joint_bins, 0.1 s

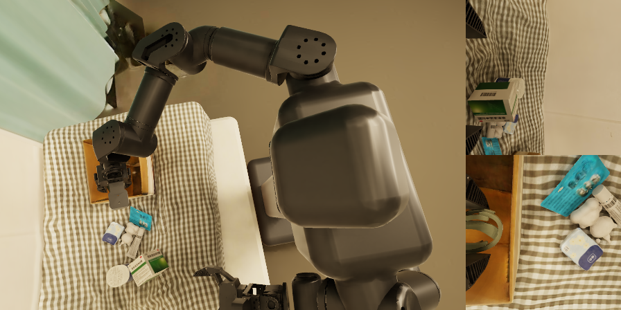R joints -79 -35 95 -89 -10 42 43, 593 -124 86, 37 17 -91, 92 10 39, 52. L joints 46 12 7 -148 12 22 -3, 366 229 177, 96 -15 -24, -15 -99 1, 94. Camera 208 31 953, -4 -22 -97, -99 17 0

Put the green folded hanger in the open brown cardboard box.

129 129 128 130 128 126 127 98 128 128 128 128 128 128 128 255
